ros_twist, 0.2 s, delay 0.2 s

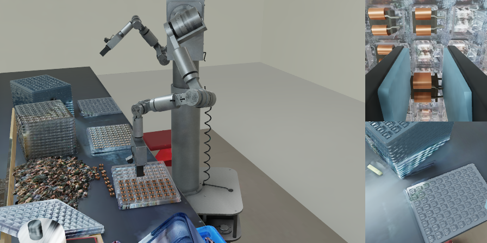R 528 -415 404, 72 -3 -69, -1 -100 3, 82. L 193 522 62, 0 1 -100, 29 -96 -1, 19. Base. Camera -60 2133 885, 4 -94 -34, -100 -4 0

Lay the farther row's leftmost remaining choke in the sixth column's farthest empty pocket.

right_twist: {linear: {x: 0.000, y: 0.000, z: 0.000}, angular: {x: 0.00, y: 0.00, z: 0.00}}
right_gripper: {position: 0.082}
left_twist: {linear: {x: -0.006, y: 0.000, z: -0.009}, angular: {x: 0.00, y: 0.01, z: 0.00}}
left_gripper: {position: 0.015}
cmd_vel: {linear: {x: 0.000, y: 0.000}, angular: {z: 0.00}}
